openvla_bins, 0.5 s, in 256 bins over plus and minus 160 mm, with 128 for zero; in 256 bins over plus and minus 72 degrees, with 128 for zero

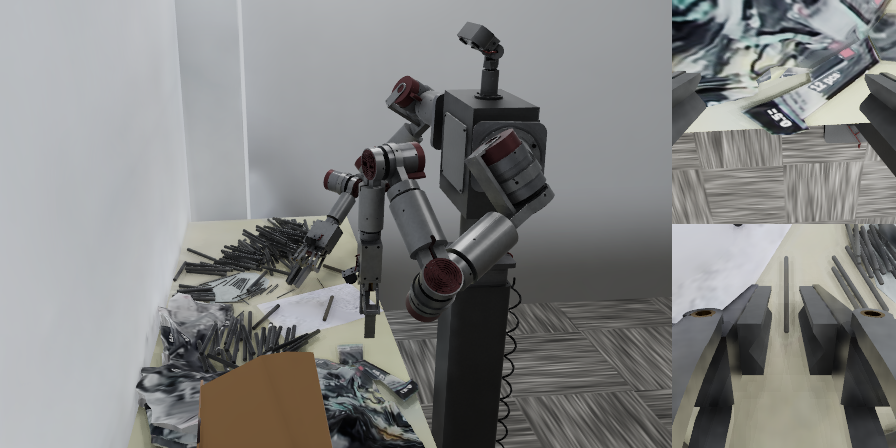R -118 161 1972, -50 78 -37, -78 -22 59, 16. L 63 211 1436, -2 93 37, -6 -37 93, 82. Camera 856, 0 -94 -34

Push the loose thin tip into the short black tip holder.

128 130 129 128 128 128 47 128 128 128 128 128 128 253
